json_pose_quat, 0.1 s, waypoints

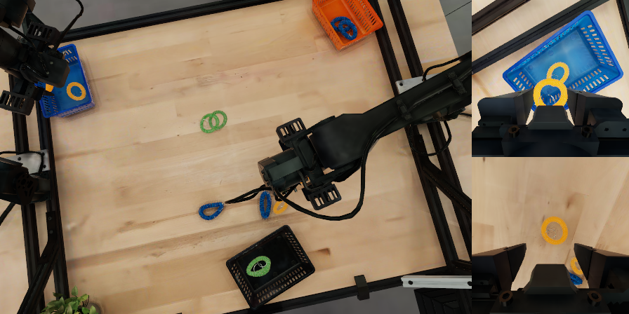R -81 -142 52, -4 0 -100, -98 -22 4, 66. L 209 353 93, 1 1 -100, 89 -46 0, 40. Camera -130 9 714, 15 -2 -99, -20 -98 -1
{"right": {"position": [-0.081, -0.142, 0.052], "rotation": [0.013, 0.780, -0.626, -0.016], "gripper": 0.066}, "left": {"position": [0.209, 0.353, 0.093], "rotation": [0.002, -0.853, -0.522, -0.005], "gripper": 0.040}}

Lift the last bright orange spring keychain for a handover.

{"right": {"position": [-0.082, -0.145, 0.050], "rotation": [0.011, 0.782, -0.623, -0.011], "gripper": 0.067}, "left": {"position": [0.209, 0.352, 0.093], "rotation": [-0.002, -0.852, -0.523, -0.002], "gripper": 0.000}}
